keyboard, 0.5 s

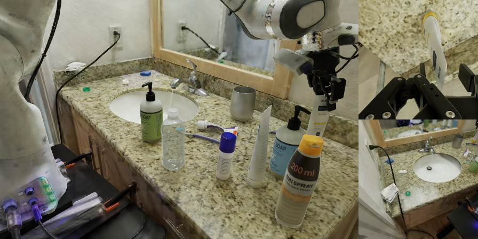R 410 263 625, 34 94 2, -5 -1 100, 50. Camera 400, 0 45 89, 100 -1 0

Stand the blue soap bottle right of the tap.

> a8 r35 x1
